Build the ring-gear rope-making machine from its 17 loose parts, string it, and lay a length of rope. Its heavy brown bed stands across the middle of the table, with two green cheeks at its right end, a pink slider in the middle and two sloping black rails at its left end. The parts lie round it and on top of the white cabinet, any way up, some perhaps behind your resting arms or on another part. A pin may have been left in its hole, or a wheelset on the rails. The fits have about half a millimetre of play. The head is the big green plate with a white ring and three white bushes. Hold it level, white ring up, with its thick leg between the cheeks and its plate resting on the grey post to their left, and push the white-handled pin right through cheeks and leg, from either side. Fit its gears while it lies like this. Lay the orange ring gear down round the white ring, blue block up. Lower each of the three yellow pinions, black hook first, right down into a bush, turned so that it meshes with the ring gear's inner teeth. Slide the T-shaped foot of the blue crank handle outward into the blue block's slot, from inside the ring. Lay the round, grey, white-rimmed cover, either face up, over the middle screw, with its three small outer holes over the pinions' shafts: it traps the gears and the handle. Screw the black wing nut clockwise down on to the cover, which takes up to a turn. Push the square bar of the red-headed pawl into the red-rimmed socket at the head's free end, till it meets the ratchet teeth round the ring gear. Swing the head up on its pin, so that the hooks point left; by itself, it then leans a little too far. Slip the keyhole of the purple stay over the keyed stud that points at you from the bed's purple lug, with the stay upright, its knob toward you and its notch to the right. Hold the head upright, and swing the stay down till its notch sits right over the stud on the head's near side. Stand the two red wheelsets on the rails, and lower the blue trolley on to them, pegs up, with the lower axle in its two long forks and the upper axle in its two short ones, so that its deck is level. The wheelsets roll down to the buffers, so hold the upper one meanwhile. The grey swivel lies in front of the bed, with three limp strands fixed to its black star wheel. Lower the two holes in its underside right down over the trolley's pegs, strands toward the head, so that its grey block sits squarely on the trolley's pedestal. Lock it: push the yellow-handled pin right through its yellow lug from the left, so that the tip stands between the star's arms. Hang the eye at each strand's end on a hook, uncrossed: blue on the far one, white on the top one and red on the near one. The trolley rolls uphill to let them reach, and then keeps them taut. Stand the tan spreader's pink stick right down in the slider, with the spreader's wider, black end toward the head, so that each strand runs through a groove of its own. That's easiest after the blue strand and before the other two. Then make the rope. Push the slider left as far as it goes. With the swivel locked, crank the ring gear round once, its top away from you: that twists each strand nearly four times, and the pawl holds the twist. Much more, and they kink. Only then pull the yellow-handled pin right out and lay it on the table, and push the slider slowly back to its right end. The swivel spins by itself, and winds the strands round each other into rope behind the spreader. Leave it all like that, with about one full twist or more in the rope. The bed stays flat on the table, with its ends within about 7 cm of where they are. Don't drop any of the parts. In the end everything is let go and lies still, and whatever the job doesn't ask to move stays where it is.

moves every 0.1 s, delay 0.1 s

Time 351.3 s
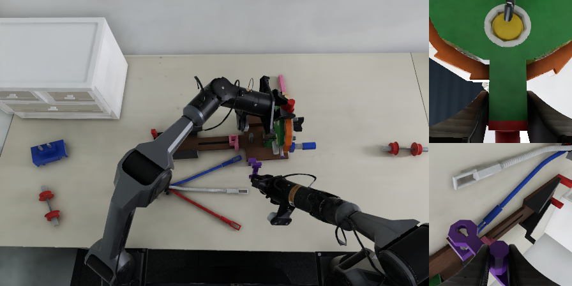C569 R519728311436562545429430494014 L543699351586550506494500600028

hold
L498499501
L498500501
L498499501
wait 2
R500502504
R500504508
R499504510
R497502511
R496498509
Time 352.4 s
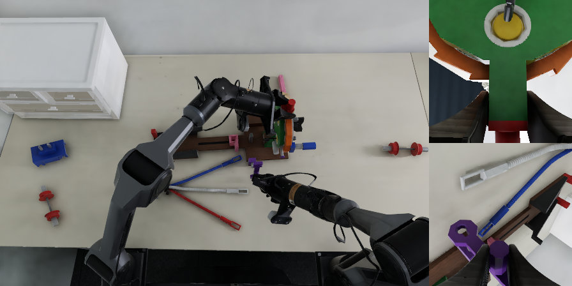C569 R520730313437563545428431497014 L543699351586550506494500600028

R496497509502498501490
R496496510
R496497511
R496497509
R496496506
